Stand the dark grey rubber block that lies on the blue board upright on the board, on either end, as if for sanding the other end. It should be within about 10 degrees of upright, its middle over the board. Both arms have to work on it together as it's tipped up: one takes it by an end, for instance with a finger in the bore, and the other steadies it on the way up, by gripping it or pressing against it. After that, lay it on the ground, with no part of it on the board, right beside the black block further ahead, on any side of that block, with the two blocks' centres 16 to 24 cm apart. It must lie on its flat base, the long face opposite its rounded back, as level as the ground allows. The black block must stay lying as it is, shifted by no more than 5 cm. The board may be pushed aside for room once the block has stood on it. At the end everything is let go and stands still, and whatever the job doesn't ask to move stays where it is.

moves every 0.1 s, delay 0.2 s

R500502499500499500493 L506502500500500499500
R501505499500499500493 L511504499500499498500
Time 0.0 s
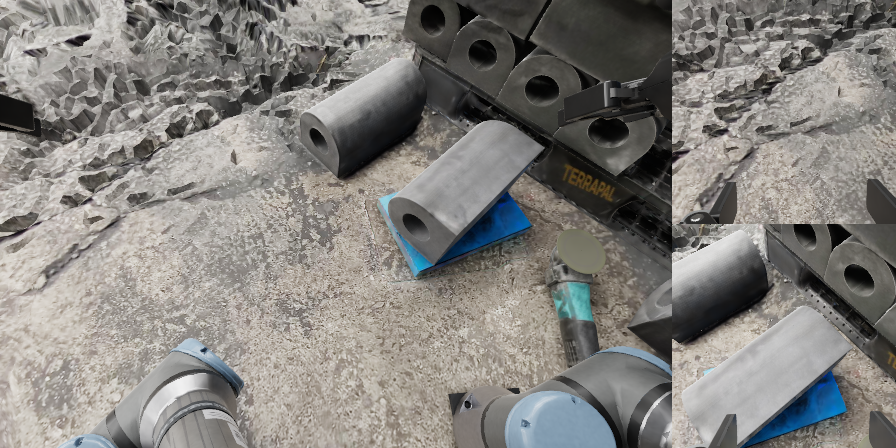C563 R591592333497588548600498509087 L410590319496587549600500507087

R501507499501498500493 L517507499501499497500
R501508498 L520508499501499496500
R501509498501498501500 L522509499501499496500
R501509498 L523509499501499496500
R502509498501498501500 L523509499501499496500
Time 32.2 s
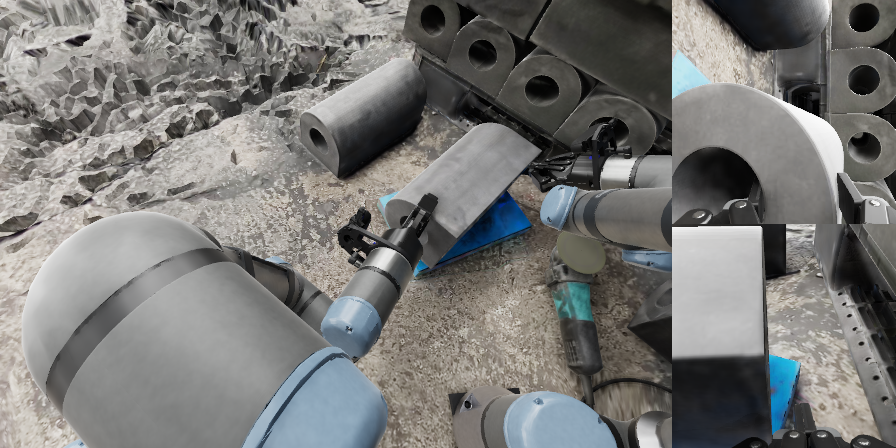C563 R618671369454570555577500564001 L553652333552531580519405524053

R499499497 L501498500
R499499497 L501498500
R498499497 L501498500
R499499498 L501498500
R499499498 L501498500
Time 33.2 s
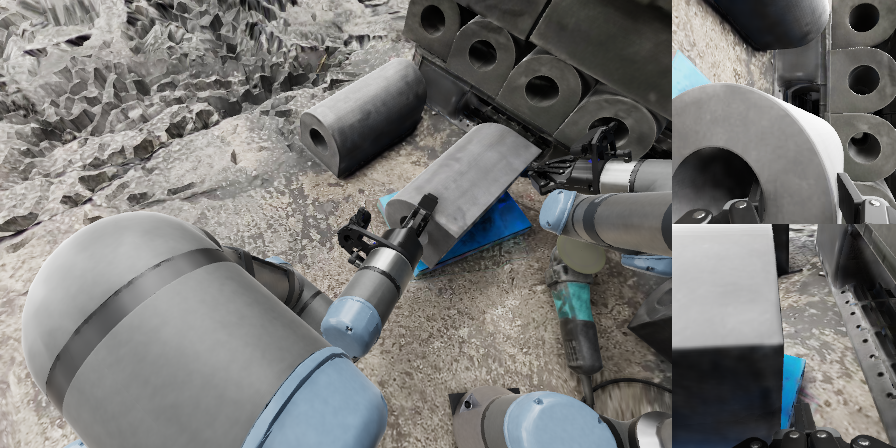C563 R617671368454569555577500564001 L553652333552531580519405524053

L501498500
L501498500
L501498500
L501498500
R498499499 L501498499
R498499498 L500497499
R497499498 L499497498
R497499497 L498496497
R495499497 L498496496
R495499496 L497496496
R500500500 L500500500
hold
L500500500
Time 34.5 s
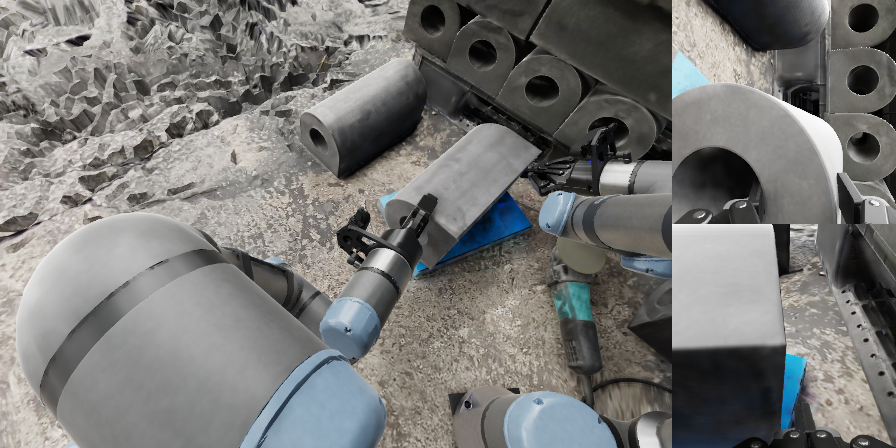C563 R617671367455569556577499564001 L553651333552531580519405524052

R502500502 L499500500
R503500502 L502501503
R503500502 L506502506
R503500501 L509504509
R502500501 L506504506
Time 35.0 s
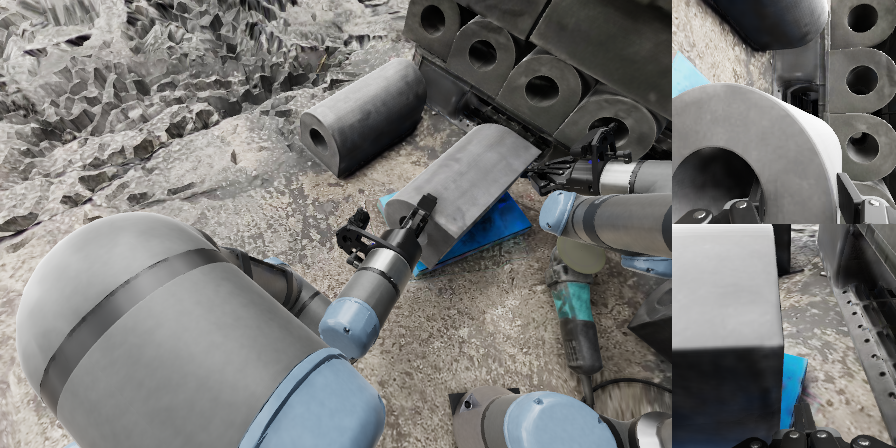C563 R617671367454569555577500564001 L553651333552530580519405524052

R501500501 L500504500
R500500501 L498504497
R501500502 L493503493
R502500502 L493503493
R502500502 L494502495
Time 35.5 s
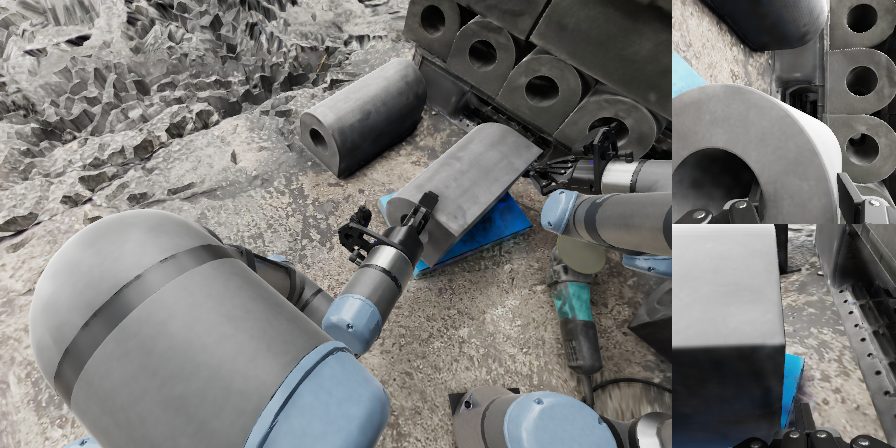C563 R618671368454569556577500564001 L554652334552530580519405524053

R502500501 L497501498
hold
hold
hold
R500500500 L499499499
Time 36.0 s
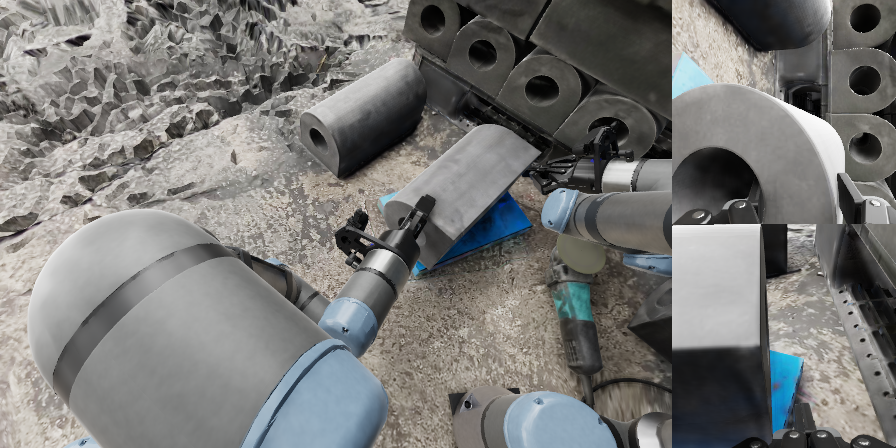C563 R618671368454569555577500564001 L552653333552531580519405524053

R499499500500501499498 L498499499
R498499499 L498499498501500499490
R497499499 L498500498
R497499499 L498500499
R497499498
R497499498 L499502499
R498499498
R498499498
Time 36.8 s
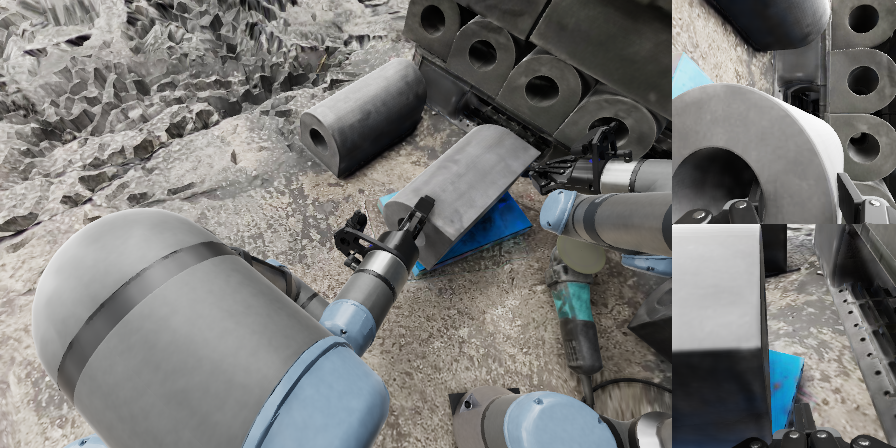C563 R618671368455570556577499563001 L552653333552530580519405524053

R498499498
R497499498
R497499498
R498499498
hold
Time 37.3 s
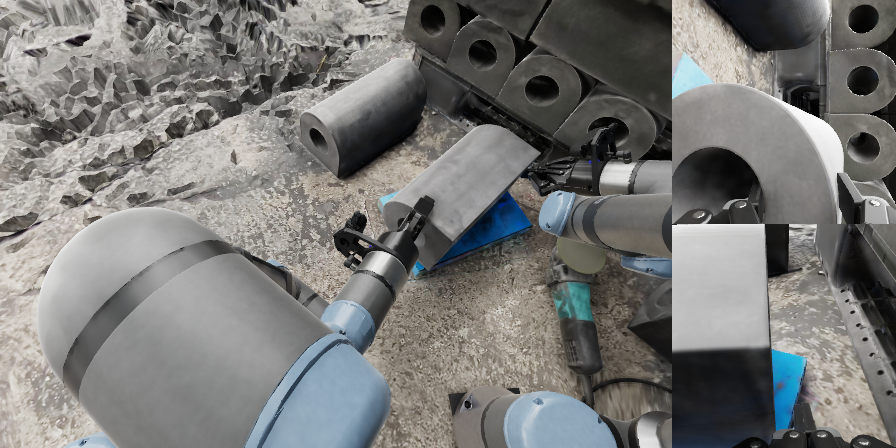C563 R617671367455570556577499563001 L552653333552530580518405523053

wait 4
L499501500501500499490
R499500500 L499502499
L498503499
R499500499 L498504499502500498490
R499500499 L498505499
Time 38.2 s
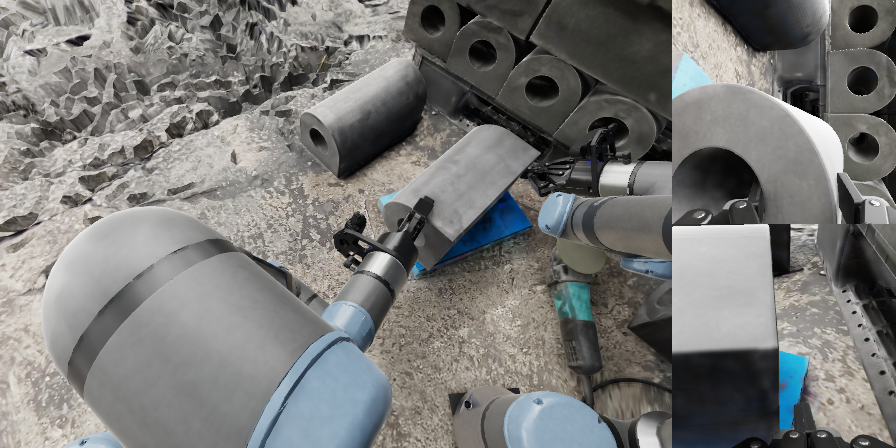C563 R617671367455570556577499563001 L552653332552529580518404523053

R498500498 L498505499
R498500498 L498505498
R498500498 L498505498
R498500498 L498505498
R498500498 L498505498
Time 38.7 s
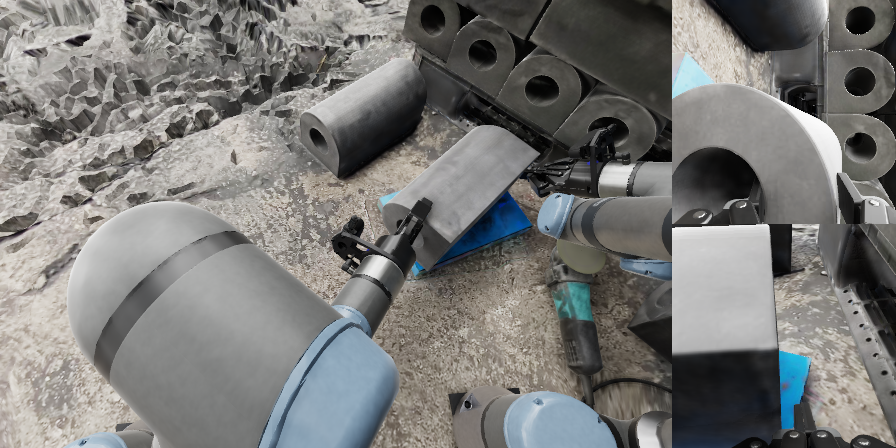C563 R616671366455570556577499563001 L551654332553527581516404521052

R497500498 L497505497
R497500497 L497505497
R496500497 L496505496
R495500496 L496505495
R494500495 L495505495
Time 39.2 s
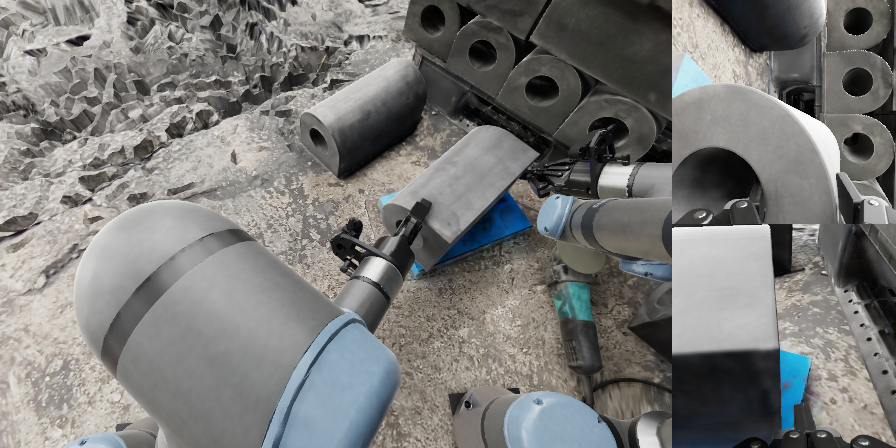C563 R616671366455570556578499563001 L551654332553526581516403521052

R494501495 L494505494
R493501494 L494505494
R493501494 L494505494
R493501494 L494505494
R493501494 L494505494
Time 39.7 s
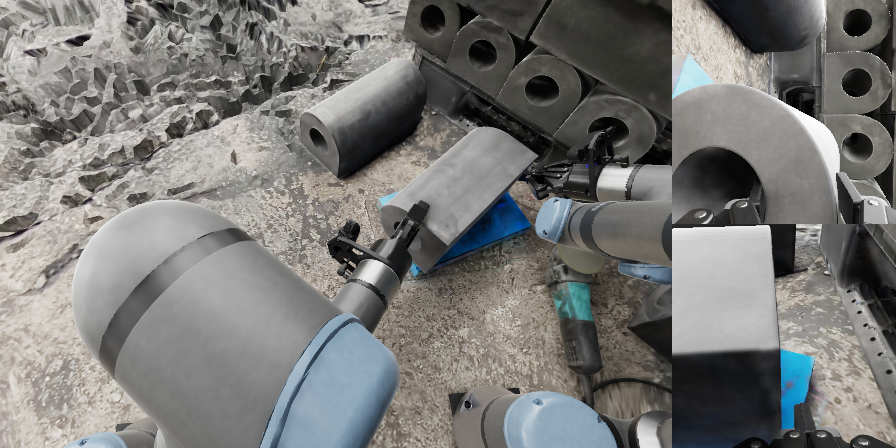C563 R615670365456570556578498563001 L550654331553526581516403520051

R500500500500500500499 L500500500500500500490
hold
R505500504
R510499505
R510499504
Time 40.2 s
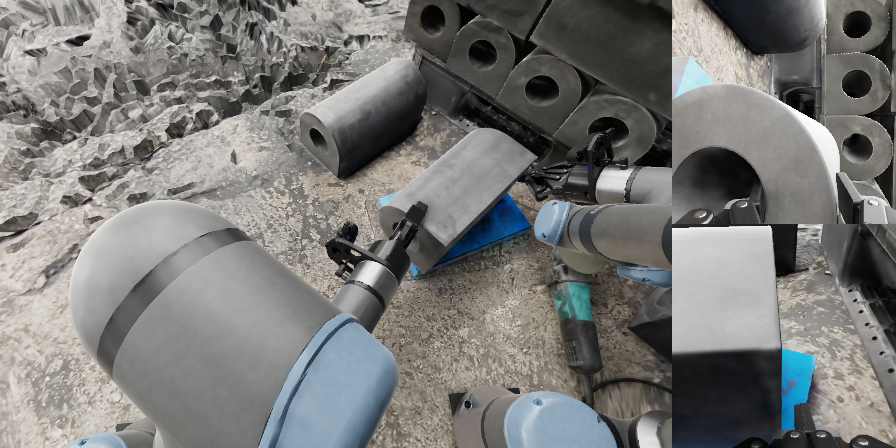C563 R614670364456570557578498563001 L549654330553526581516403520051

R509500503 L500500500
R506500502 L499500499
R504500501 L499500498
R502501500 L498500498
L498500498
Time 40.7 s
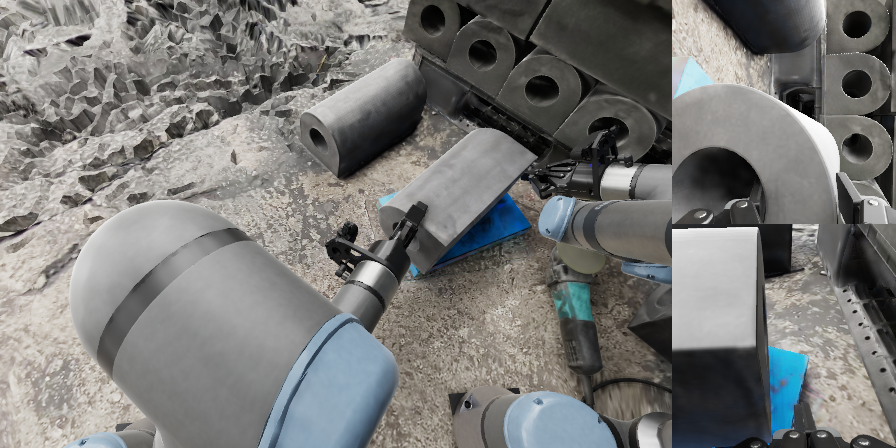C563 R617670365456570557578498563001 L549654330553526581516403520051

L499500499
L503500503
L504500504
L504500504
L505500504
L504501502
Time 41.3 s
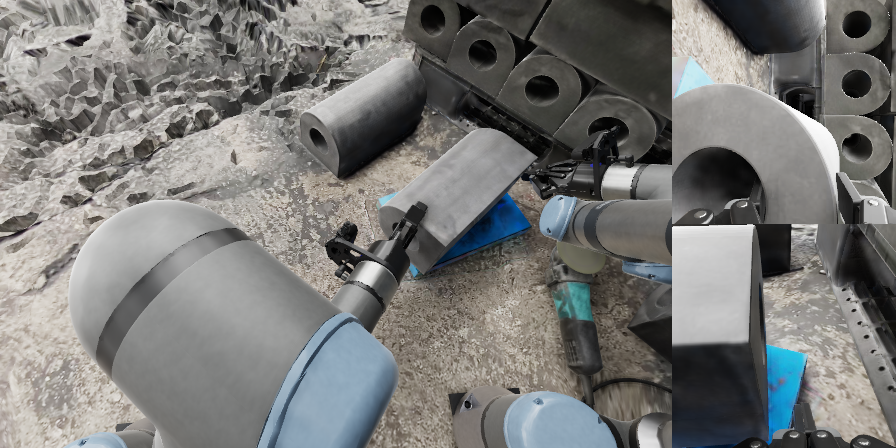C563 R617670365456570556578498563001 L549654330553525581515403520051

L504501502
L503502502
L502502501
L502502501
R504499496 L502503500
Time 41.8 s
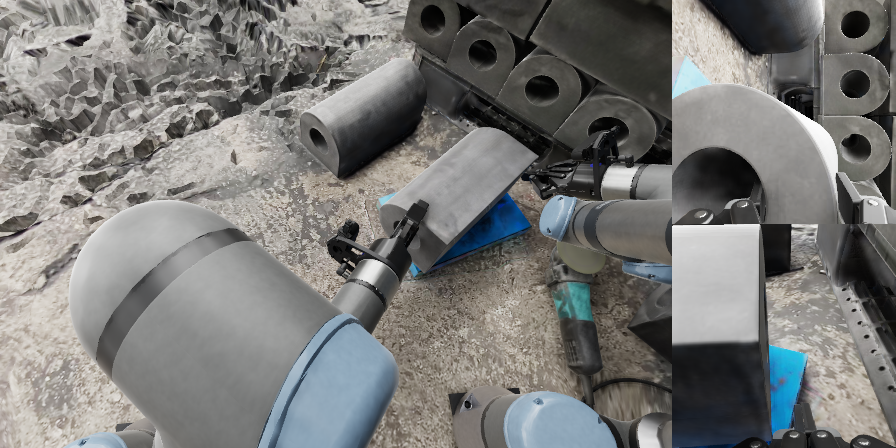C563 R617670365456570556578498563001 L549653331553525581515403520051

R507498492 L501504500
R510496487 L501505500500500500514
R511494483 L500506499
R510494483 L500506499
R505493481 L500506499499500500508
R501492480500499500498 L500506499499500501505
R498491479 L500508499499500501494
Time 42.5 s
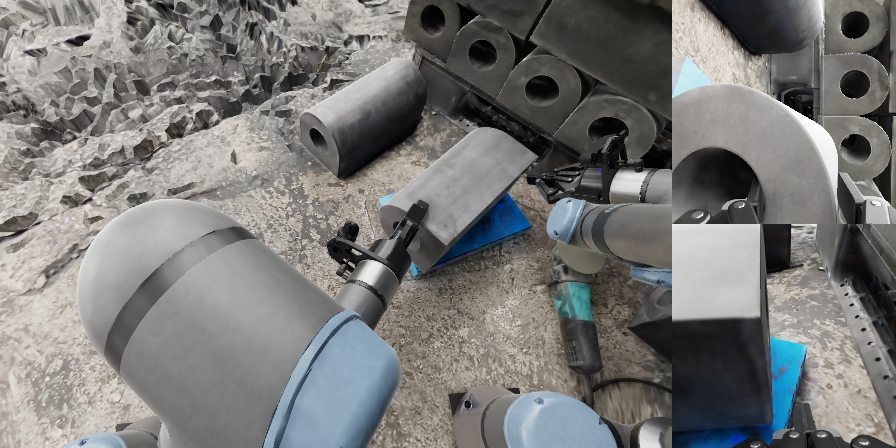C563 R620669361456570556578498563001 L549653331553524582515403519060

R496491480500498500498 L500508498499500501494
R493491481 L500508499499500501511
R490491482 L500507499499500501512
R487491482500498501498 L500506499499501501512
R485491483 L500506499499501501512
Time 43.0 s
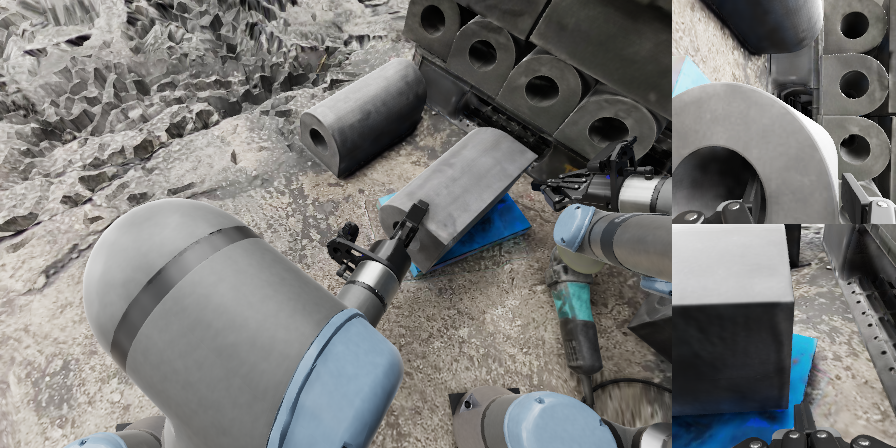C563 R619667356455570556577498564001 L549654331552524582515403519059

R487493486 L500505499
R486493487 L500505500498500501517
R485494487500498500498 L500504500498500502517
R483493487 L501503501498500503517
R482493486 L501501502498500503516
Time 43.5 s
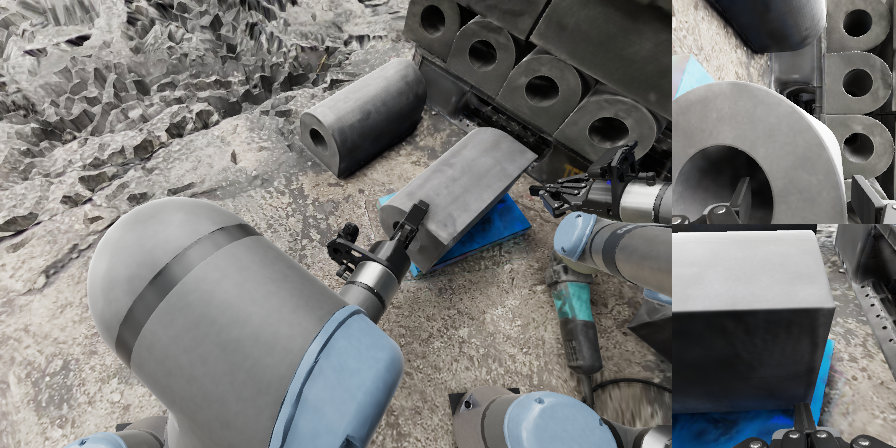C563 R615664351454569555576499565001 L550655331553525581516403520071

R485495488 L501498502
R485495488 L502498502498500503500
R484495489 L502498503497500504500
R482495488500499500498 L503498504496501505500
R481494488 L503498504496501505500
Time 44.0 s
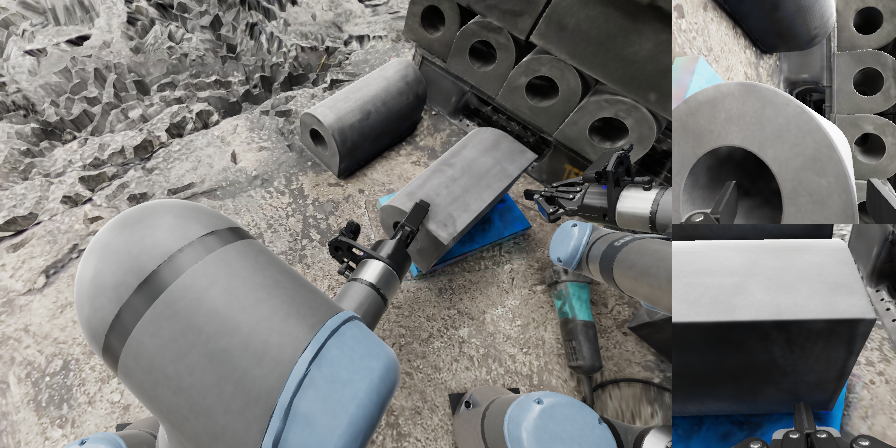C563 R610663347453570554575499566001 L550657331552529580519404523087

R484495490 L503497504497501505500
R485495491 L503497504497501505500
R486496491 L503497504497500505500
R486496492 L503497504497500504500
R487497492 L503497504497500504500
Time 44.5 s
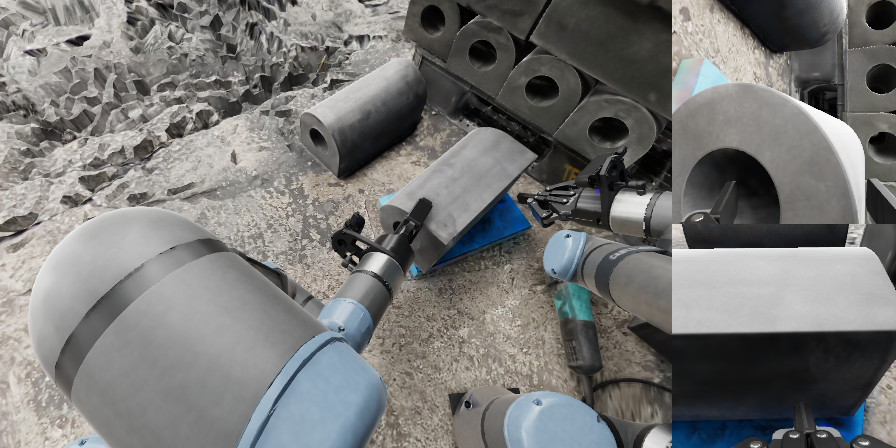C563 R605661344453570554575499567001 L550657332551536578525407527087

R487497492500499500498 L503497504497500504500
R488497493 L503497504497501504500
R491498495 L503497503498501503500
R492498495 L503497503498501503500
R493498496 L503497503
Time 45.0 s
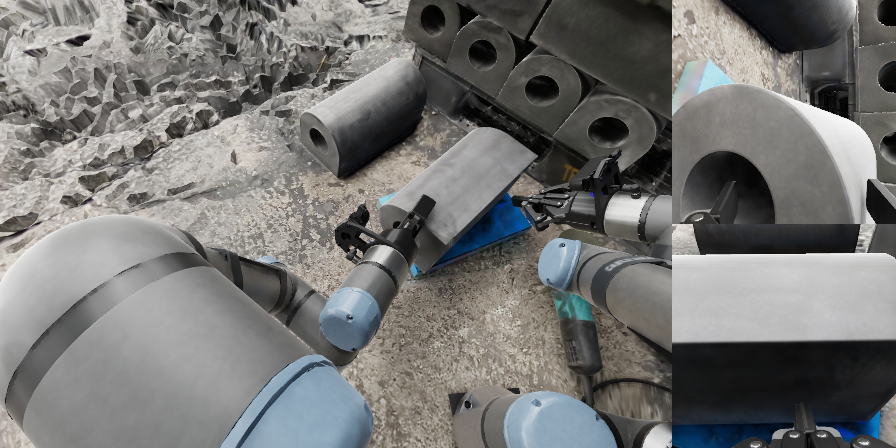C563 R601660342452570554574499567001 L551658333549542576529409531087

R493498496 L502497503499500502500
R493498496 L502497503499500502500
R493498496 L502497503499500502500
R494498496 L502497503499500503500
R494499497 L502496502
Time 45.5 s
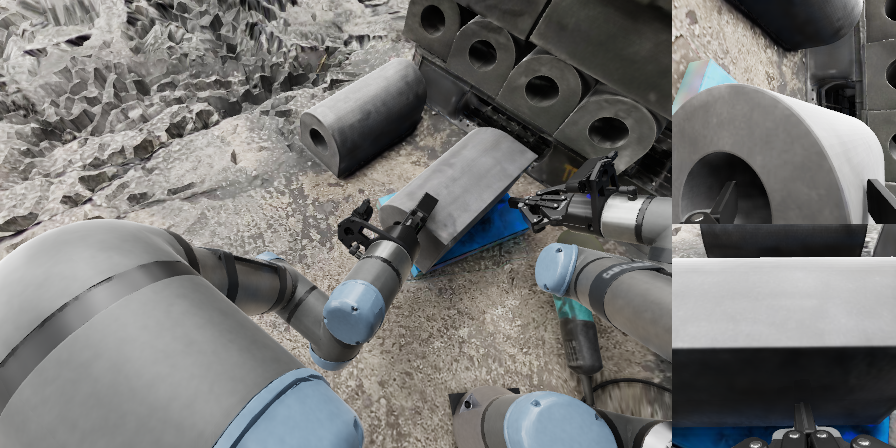C563 R599660340452570554574499567001 L552658333548545575532411533087

R495499497 L502496502499500502500
R495499497 L502496502
R496499497 L502497502499500501500
R496499498 L502497502
R497499498 L501497501499500501500
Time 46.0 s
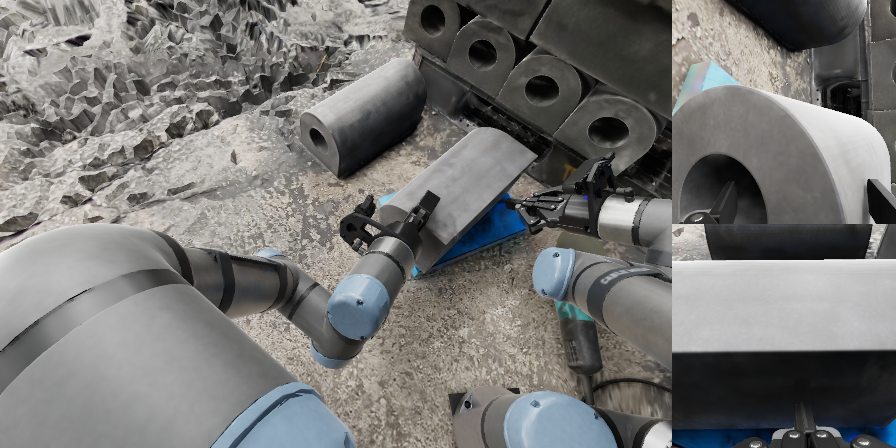C563 R597659339452570554574499567001 L552658334547548574535413534087

R497499498 L501498501
R498499498 L501499501499500502500
R498499499 L502499502498501503500
L502500503498501504500
L502500503497501504500
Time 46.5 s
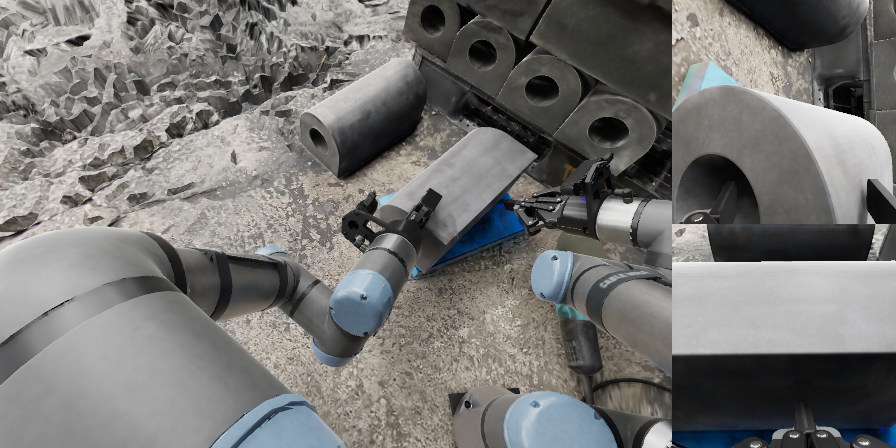C563 R596659339452570554574499567001 L552658334547550573536414535087

L502501503497501504500
L502501503497500504500
L502500502498500503500
hold
L500500500500500500500
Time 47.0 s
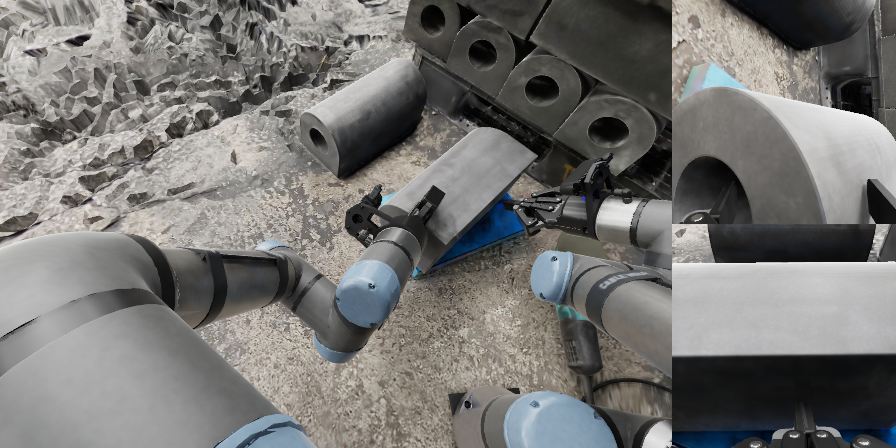C563 R596659339452570554574499567001 L553658335545554571540416538087

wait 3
L500498501
R499500501 L500497501500500501500
L500495502
R499500502 L500494502
R499500502 L500493502
R498501502 L500493502
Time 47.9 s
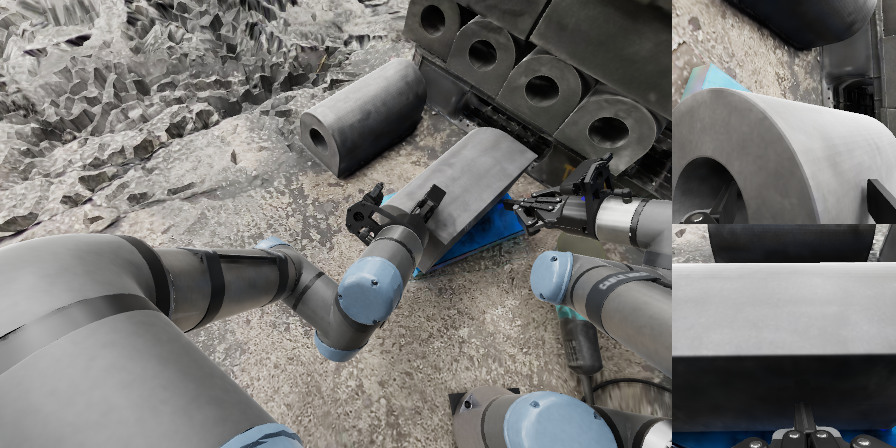C563 R596659339452570554574499567001 L553658335544555571541417538087

R498500503 L500494502499500501500
R498500503499499501498 L500494502
R498500503 L501495502
R498500503 L501495502499500501500
R498500502 L501495502
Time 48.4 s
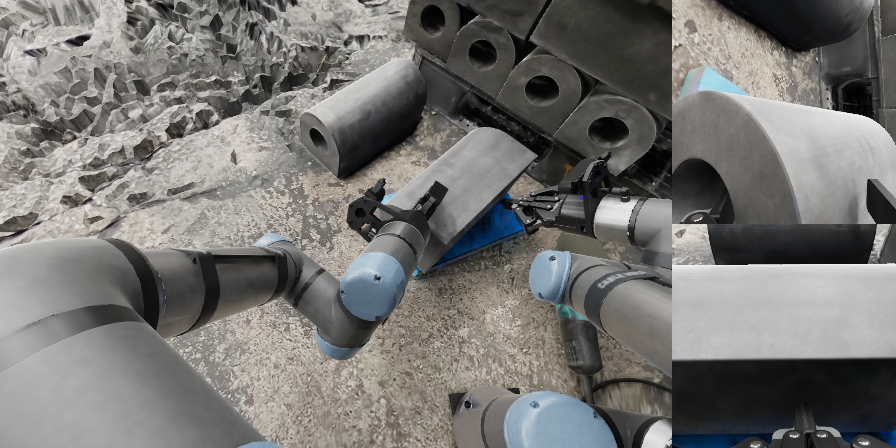C563 R595659339452570553574499567001 L553656336544555571542418538087

L501495502499500501500
L501493502499500501500
R499500501 L502492502
R500499502 L502491503499500501500
R500499502 L502490503
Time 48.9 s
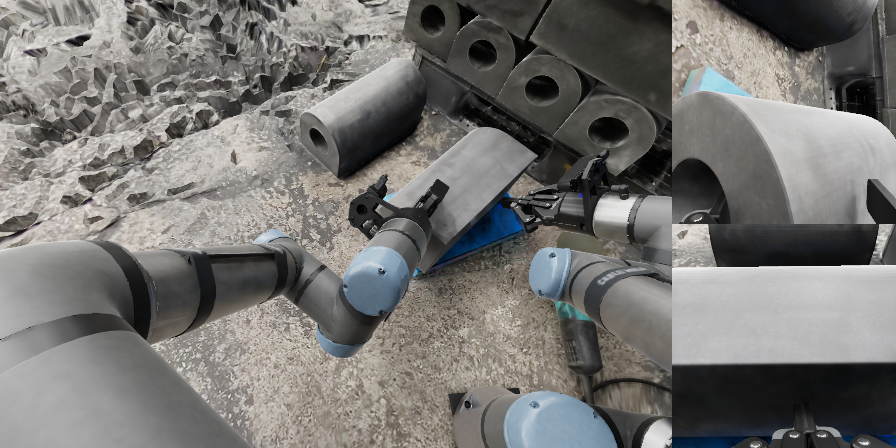C563 R595659340451570553573500568001 L553656336543558570543419540087

R501498502 L503489503499500501500
R501498503 L503488504499500501500
R502497503 L503487504499500502500
R502497503 L504486504
R502497503 L504485504499500502500
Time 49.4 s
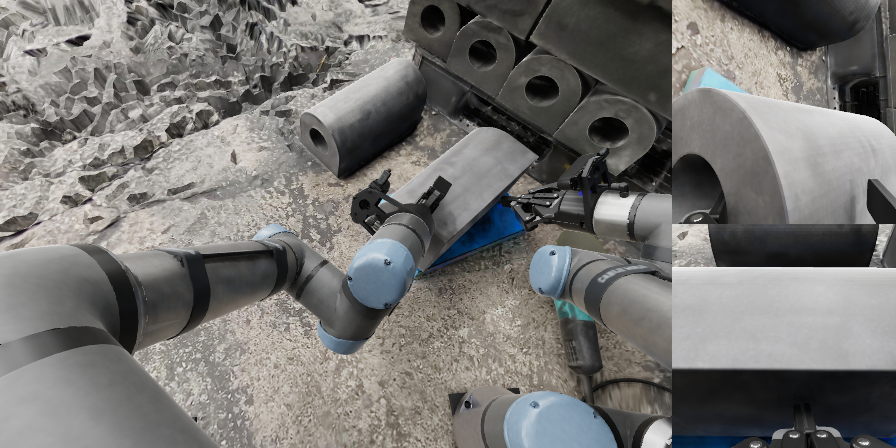C563 R595659341451570553573500568001 L554655337542560568545421542088

R503496503 L504485504499500502500
R503496503 L505484505499500502500
R503496503 L505484505498500502500
R503495504 L505484505498500502500
R503495504 L505484505498500502500
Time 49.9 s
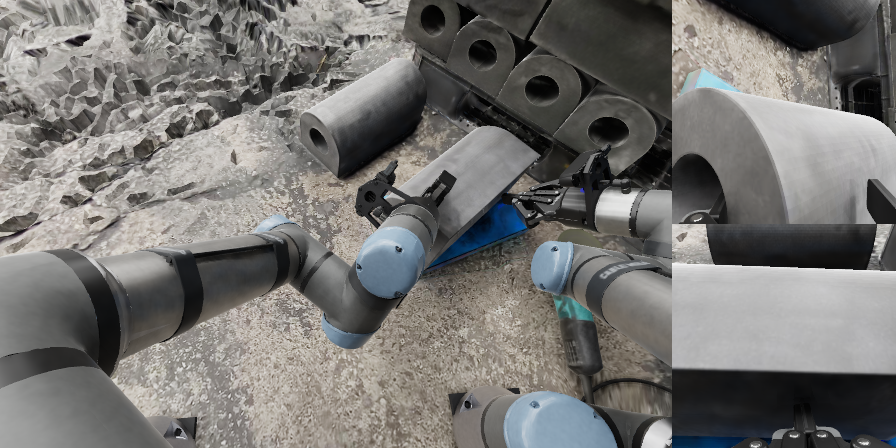C563 R595658342451570552573500568001 L555652337540563567547424544088

R503494504 L505484505498500502500
R504494504 L505484505498500503500
R504494504 L505484505499500503500
R504494504 L505484505499500503500
R504494504 L506484506499500503500
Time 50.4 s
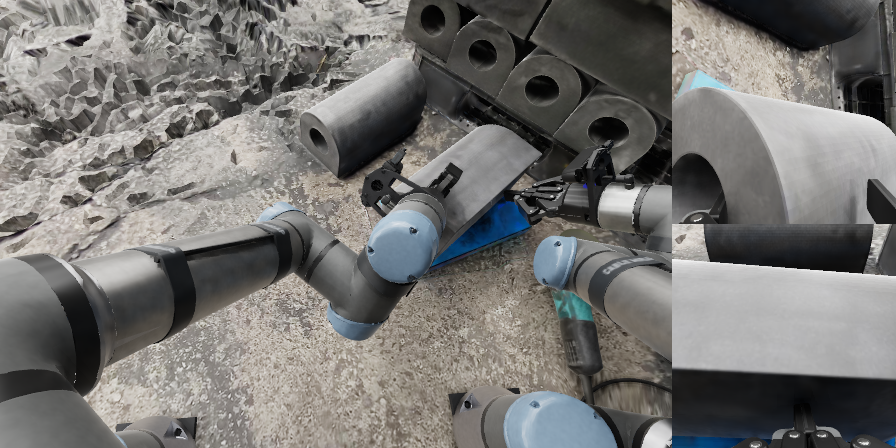C563 R596656343451570552573500568001 L556650339538567564550427546088

R504494504 L506484506498500502500
R504493504 L506484506498500502500
R504493504 L506484506498500502500
R504492504 L507484506498500503500
R504492505 L507484506498500503500
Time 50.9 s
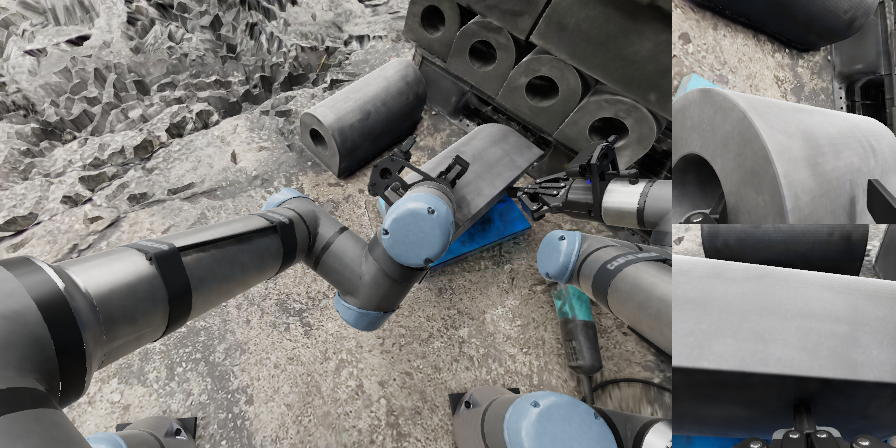C563 R597655344451570552573501568001 L557647340535570562553430548088

R505492505 L507484506498500503500
R505492505 L507484506497500503500
R505492506 L508483506497500503500
R505492506 L508483507497500503500
R505492506 L508483507497500503500
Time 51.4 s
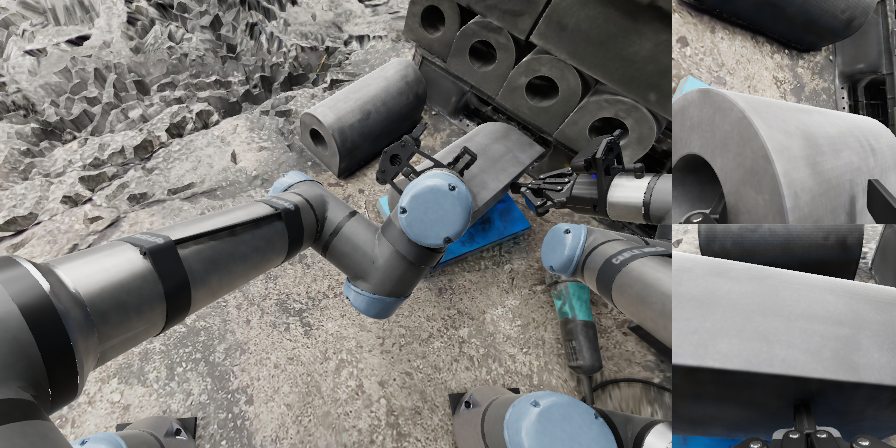C563 R598653345451570552573501568001 L559644341532573560555434551088

R505493506 L508483508497500503500
R506493506 L509482508497500504500
R506493507 L509482508497500504500
R506493507 L510482509497500504500
R507493507 L510483509496500505500
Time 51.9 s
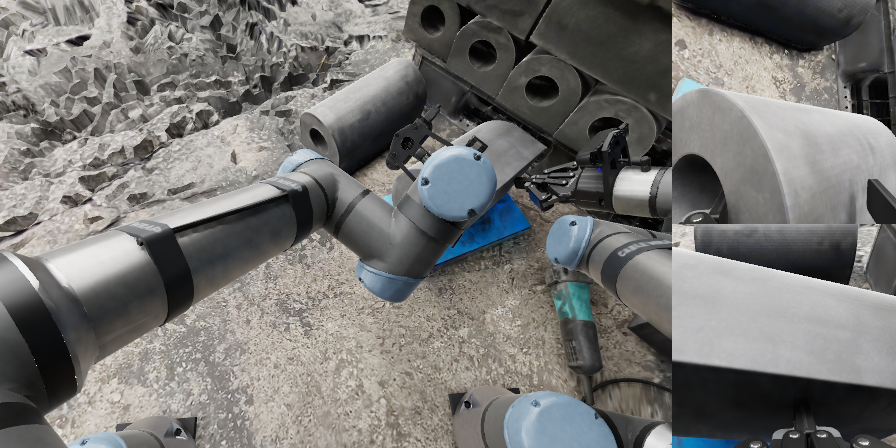C563 R600651347451570552573500568001 L561640343529577557558439554088

R507493508 L511483510496500505500
R507493508 L511483510496500505500
R508493509 L512483511496499505500
R508493509 L512482511497499505500
R509493509 L513482512497499506500
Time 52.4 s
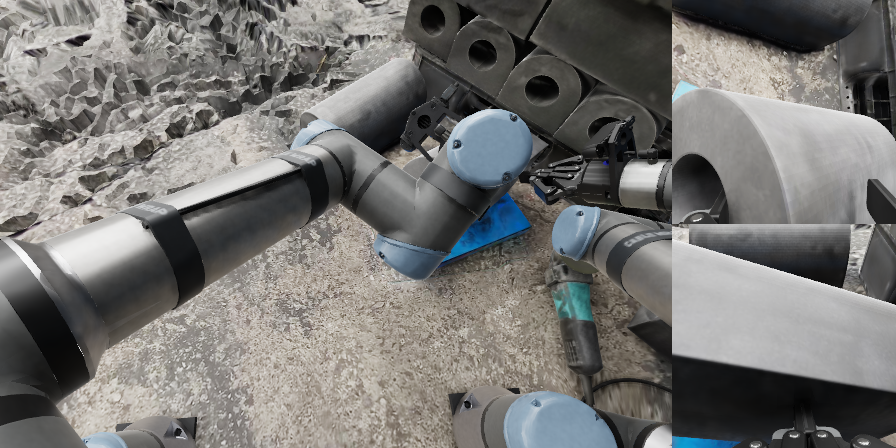C563 R602649349451570552573500568001 L563636346525581553561445556088

R509493509 L514481513498499506500
R508495507 L511485510499499505500
R507495507 L511485511499499505500
R507495508500501500498 L511485512498499505500
R508495508 L512485513498500505500
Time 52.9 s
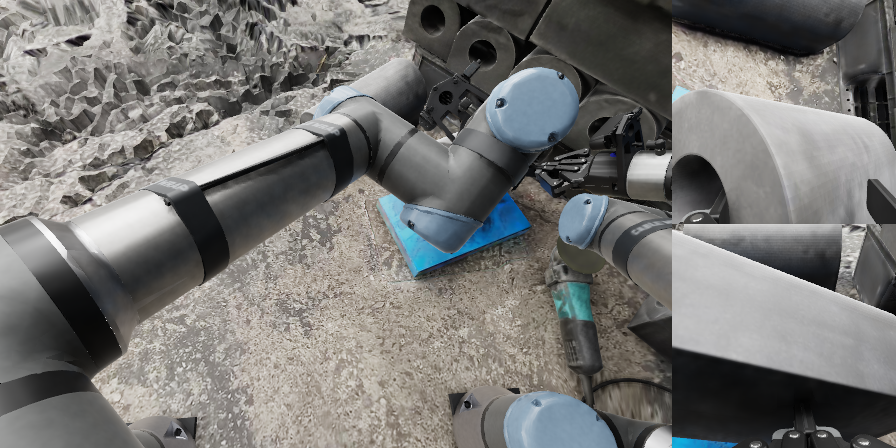C563 R604648352451570552573500568001 L567631349519584550564451559088

R507495508500502500498 L512484515498501505500
R507496508500503500498 L512484517498503505500
R506496508501504500498 L511485518499504505500
R505497506501504500498 L509487516499504505500
R504497505501506500498 L508488518499506505500
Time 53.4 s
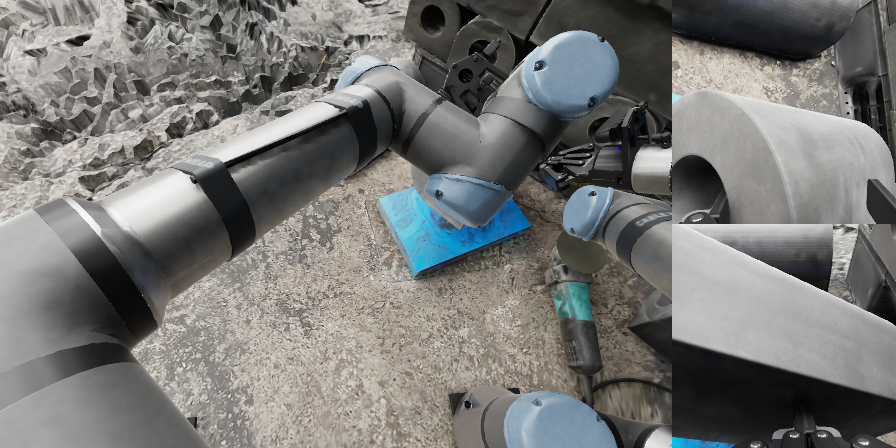C563 R606646354452570553574500567001 L570628353514587548567456560088

R502497504500507500498 L507489520500507505500
R501498504500508500498 L506489522500509505500
R501498503500508500498 L505490521500509504500
R500498502500509500498 L505490521500511503500
R498498501500511500498 L504491522501513503500
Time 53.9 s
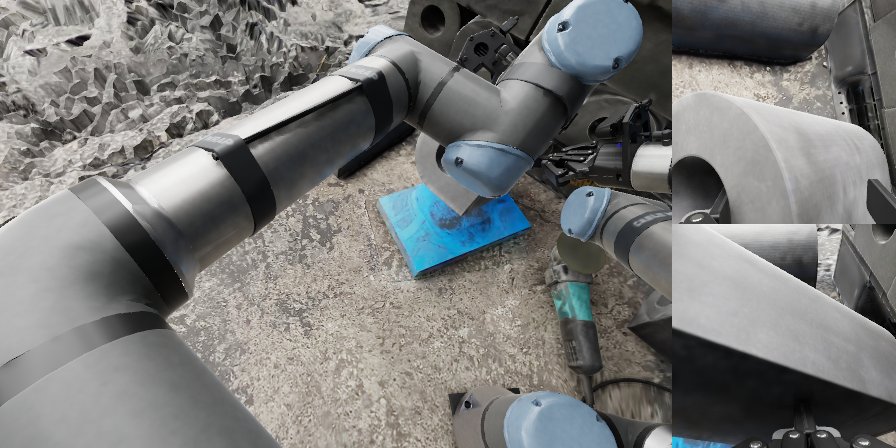C563 R607645356455569556578500562001 L572624358512588546573461555087

R497498500500512500498 L504491523501515503500
R497498499500511500498 L503493520501513502500
R496498499500512500498 L503493520502514502500
R495498498500513500498 L503494521502515502500
R494499498500514499498 L503494522503517501500
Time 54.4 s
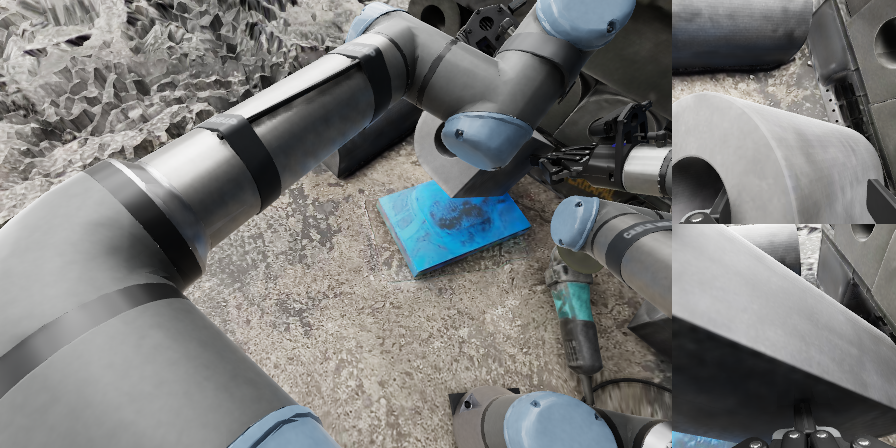C563 R607645357461570560585501553001 L573622364515588545581463545087

R492499498501515499498 L504494524503519501500
R491499498501516499498 L505494524504520500500
R491498498501516500498 L505494523504520500500
R491498498501517500498 L506494523504520500500
R491498498500517500498 L508494523504521500500
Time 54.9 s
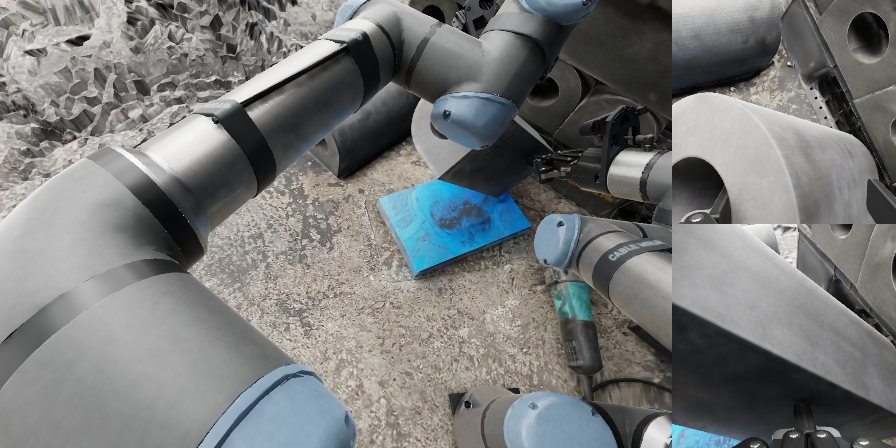C563 R604645356471570565591500541001 L574621370521588543589464529087

R492498498500516500498 L508494521504519500500
R492499498500516500498 L510494520504520500500
R492499498501516500498 L512494520504520500500
R494499499501514500498 L511494517503517500500
R495499499501514500498 L513494516503517500500
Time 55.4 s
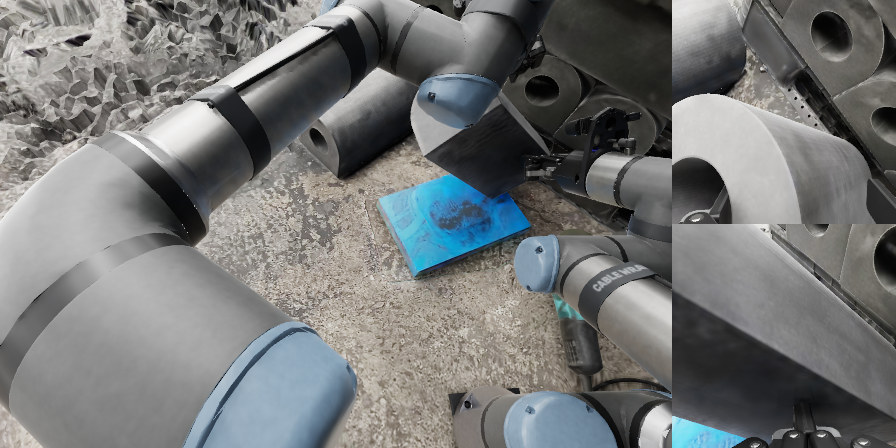C563 R602645356482570569597500525001 L575619377530586541593464509087

R496499499501514500498 L515494514503516501500
R498499499500511500498 L514495511503514501500
R499499498500511500498 L515495509503513501500
R500499498500510500498 L516495508503512502500
R501500498500509500498 L516495507503511502500
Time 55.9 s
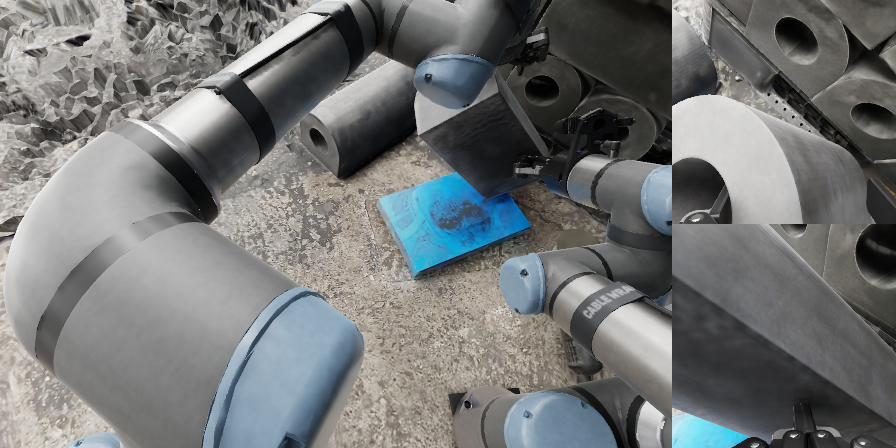C563 R600644356492570571599500511001 L579617381536585538593465491087

R502500498500508500498 L516495505503510502500
R502500498500507500498 L516495503502509502500
R503500498500506500498 L516496502502508502500
R502500498500505500498 L514496501502506502500
R503500498500505500498 L513497500502505502500
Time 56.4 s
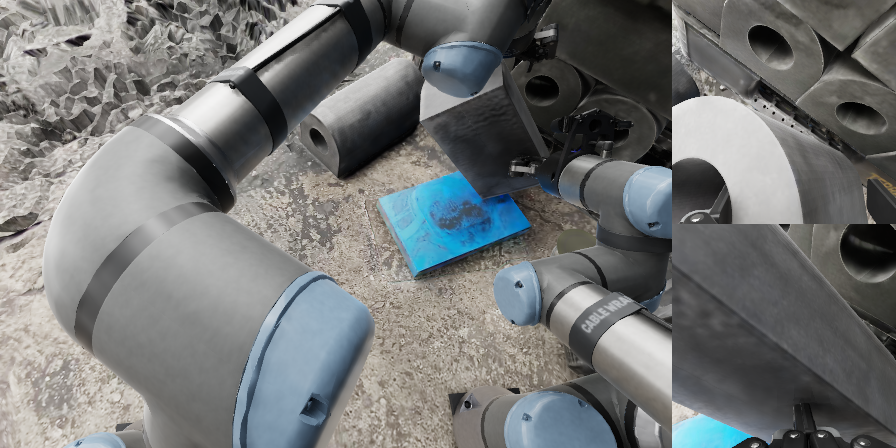C563 R600644355499570572600500502001 L583616383538585536592467480087

R503501497500504500498 L512497500502505502500
R503501497500504500498 L511498500502504502500
R503501498500503500498 L511498500502504502500
R503501498500503500498 L509499500501504502500
R502500498 L508499499501503502500
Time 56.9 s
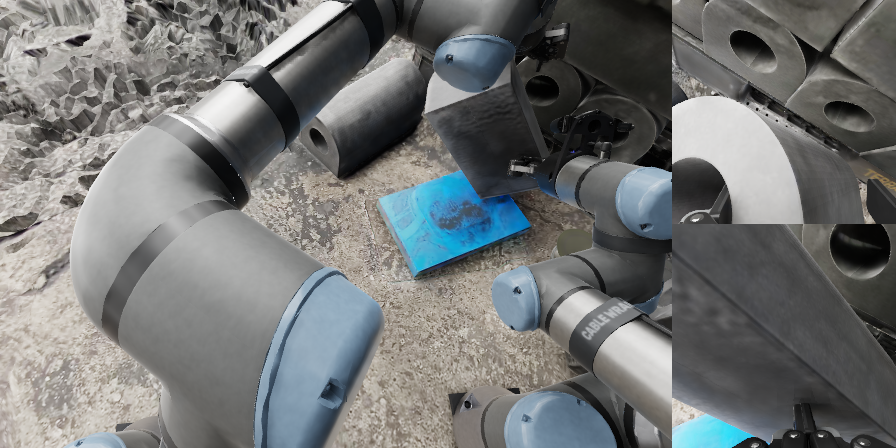C563 R600644355502570572600500497001 L587615383538585536592470474087

R502500498500502500498 L508499499501503502500
R502500498501502500498 L507499499501503502500
R502501498 L507499499
R502501498500502500498 L506500499
L506500499501502501500
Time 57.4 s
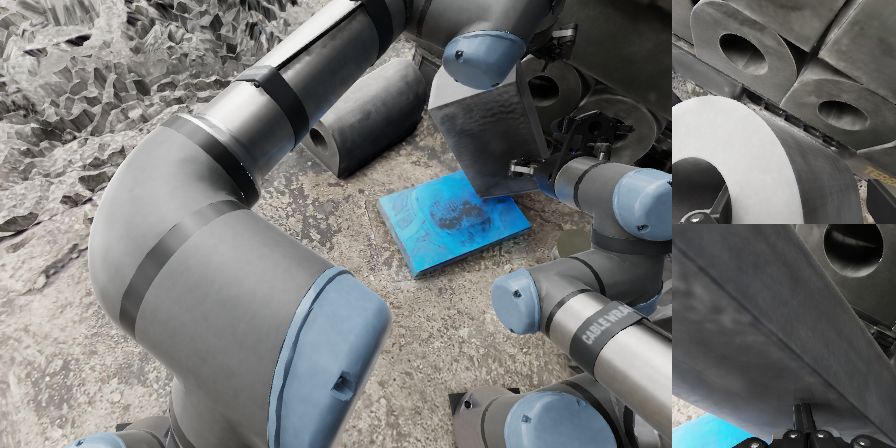C563 R601645354504570571600500495001 L589615383537586536592472471087

L506500499
R501500499 L505500499501502501500
R501500500500501500498 L505500499
R501500500 L505500499500502502500
L505500499
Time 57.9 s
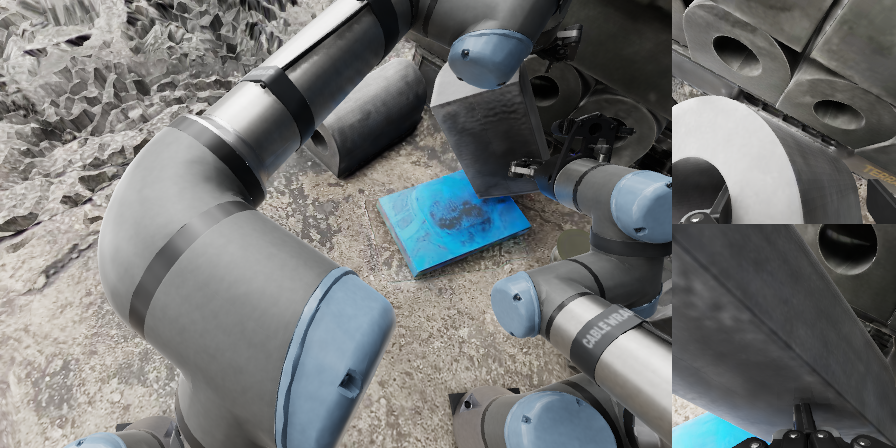C563 R601645354505570571600500493001 L590614383537586536591474469087

R501500499 L505500499
R501501499500501500498 L505500499501501502500
L506500499
L505500499
L504500499
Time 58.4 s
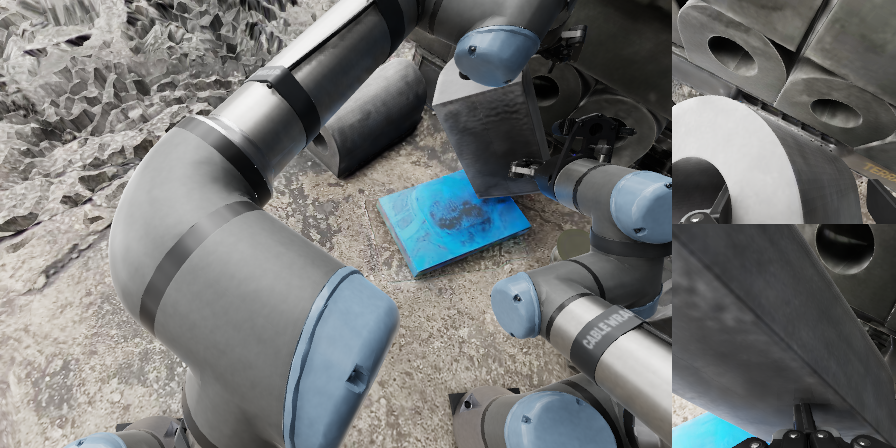C563 R602645354506570571600500492001 L591614383536587535591475468087

L503501500
L502501500
L502501500
hold
hold
